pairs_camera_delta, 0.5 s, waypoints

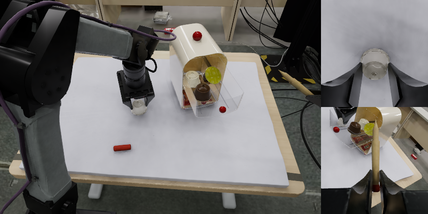R 338 -26 494, -82 -42 39, 52 -83 19, 11. L -71 -12 723, -7 36 93, 97 -20 15, 43. Camera 557, -3 -66 -75

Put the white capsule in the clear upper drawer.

R: position x=+0 y=+0 z=+0 rotation rx=-0.1 ry=+0.0 rz=+0.0 grip=-11 | L: position x=+12 y=-39 z=-54 rotation rx=-1.7 ry=+3.9 rz=-3.7 grip=-12
